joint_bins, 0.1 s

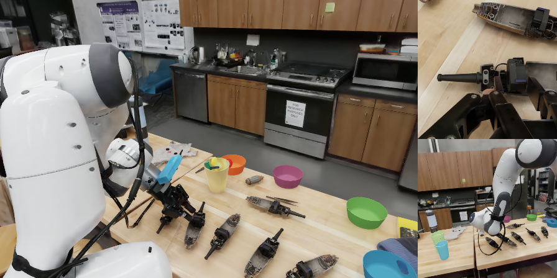R joints 53 19 -18 -131 -47 124 -37, 457 153 50, 24 -67 -70, -95 -33 -1, 35. Camera -125 -305 676, 76 48 -43, 52 -85 -4

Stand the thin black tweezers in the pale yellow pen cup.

124 127 125 131 129 129 122 99
